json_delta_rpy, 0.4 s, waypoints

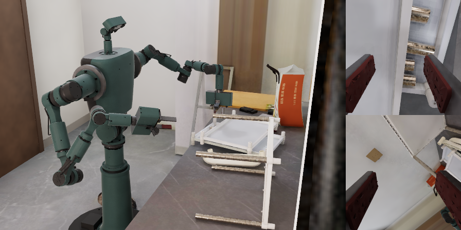R 440 -321 367, 80 57 -17, -48 46 -75, 52. L 451 463 130, 4 -9 -100, -99 11 -5, 43. Camera 942 -1676 929, -32 88 -34, 94 34 0

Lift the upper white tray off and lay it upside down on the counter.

{"right": {"position": {"x": 3.8, "y": 15.7, "z": -13.9}, "rotation": {"roll": 8.5, "pitch": 3.8, "yaw": 1.6}, "grip": 0.60}, "left": {"position": {"x": 4.5, "y": 3.4, "z": -5.6}, "rotation": {"roll": 4.0, "pitch": 2.5, "yaw": -5.4}, "grip": 0.51}}
